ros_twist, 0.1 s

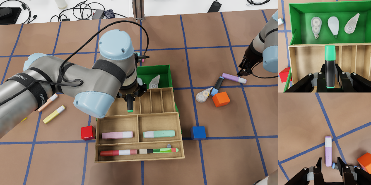R 598 -452 81, 1 0 -100, -92 38 -1, 40. L 447 36 160, 0 0 -100, 3 -100 0, 25. Camera 183 -30 793, 41 4 -91, -1 -100 -5

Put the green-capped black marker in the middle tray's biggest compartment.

right_twist: {linear: {x: 0.000, y: 0.002, z: -0.091}, angular: {x: 0.00, y: 0.00, z: 0.00}}
right_gripper: {position: 0.040}
left_twist: {linear: {x: -0.020, y: 0.001, z: -0.063}, angular: {x: 0.00, y: 0.00, z: 0.00}}
left_gripper: {position: 0.000}
